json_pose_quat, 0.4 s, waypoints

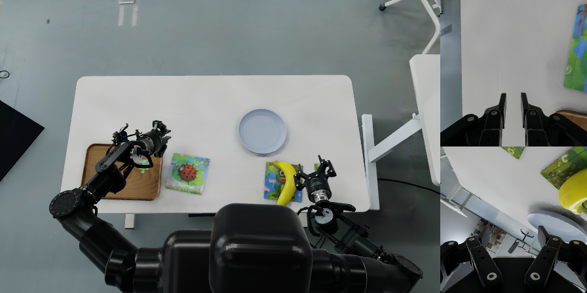R 372 -286 126, 86 2 -51, -31 82 -48, 73. L 462 240 121, 55 -29 -79, -82 -1 -57, 21. Camera 20 29 1296, 32 1 -95, 3 -100 0
{"right": {"position": [0.372, -0.286, 0.126], "rotation": [0.475, -0.263, 0.828, -0.137], "gripper": 0.073}, "left": {"position": [0.462, 0.240, 0.121], "rotation": [0.108, -0.642, 0.693, -0.309], "gripper": 0.021}}

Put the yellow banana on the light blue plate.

{"right": {"position": [0.283, -0.243, 0.106], "rotation": [0.399, -0.072, 0.913, -0.049]}, "left": {"position": [0.404, 0.164, 0.080], "rotation": [-0.028, -0.648, 0.744, -0.162], "gripper": 0.020}}
